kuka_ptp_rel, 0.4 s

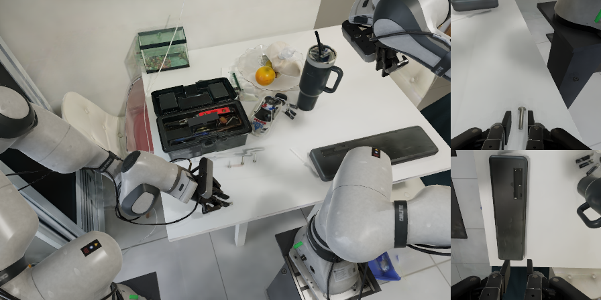R joints 50 -70 -46 -137 -63 73 -75, 316 -554 383, 0 -34 -94, 100 0 0, 25. L joints 25 54 -41 -151 66 193 37, 225 -79 19, -22 -69 -69, -96 29 1, 24. Camera -170 38 934, 53 -16 -83, -29 -96 0

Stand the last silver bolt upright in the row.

L: PTP_REL {A1 -0.01, A2 -0.02, A3 -0.01, A4 0.03, A5 0.16, A6 -0.02, A7 -0.21}
L: GRIP(24.7)
